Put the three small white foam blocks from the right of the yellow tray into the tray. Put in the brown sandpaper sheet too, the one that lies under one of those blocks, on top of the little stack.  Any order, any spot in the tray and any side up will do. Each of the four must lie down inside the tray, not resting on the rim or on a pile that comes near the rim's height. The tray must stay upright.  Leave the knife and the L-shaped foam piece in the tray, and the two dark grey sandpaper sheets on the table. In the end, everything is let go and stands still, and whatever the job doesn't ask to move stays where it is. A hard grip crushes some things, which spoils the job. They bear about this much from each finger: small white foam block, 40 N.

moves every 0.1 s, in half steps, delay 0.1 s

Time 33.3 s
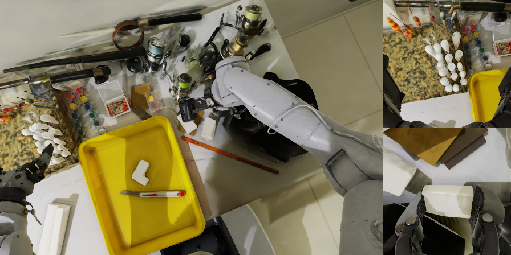C584 R520726294490599498477500597057e587646247 L404671260482558580598500522121e441668142

R498500499500500500494
R500500500500500500504
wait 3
R496480498
R491460496
R476418491
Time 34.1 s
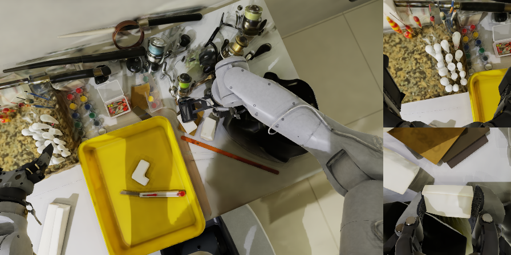C584 R520723293490600497477500597057e587645248 L404671260482558580598500522121e441668142

R465388486e511448534
R429408469503496504500e486456540
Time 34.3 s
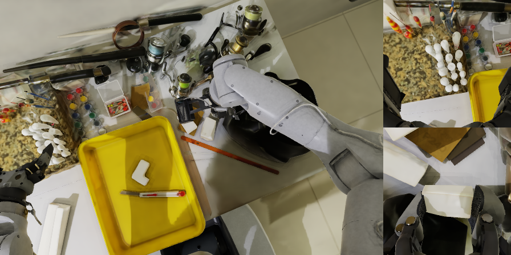C584 R516712290490599496478501598057e588641250 L404671260482558580598500522121e441668142

R408444455503492499500
R382476431500490500500
